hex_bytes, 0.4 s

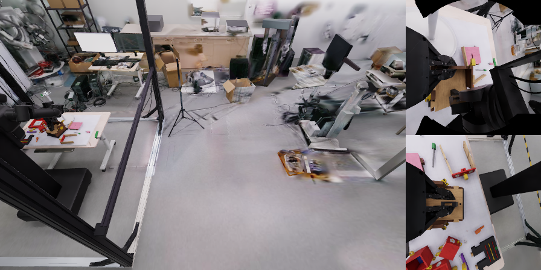R -1741 1608 1555, -9 94 -32, -96 1 28, 18. L -1726 1603 1662, 68 71 -19, -28 1 -96, 10. Camera 1713, 0 74 67, 100 0 0

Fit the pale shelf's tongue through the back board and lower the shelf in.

8037FF8477F9774803FFF800800800800800800FFF
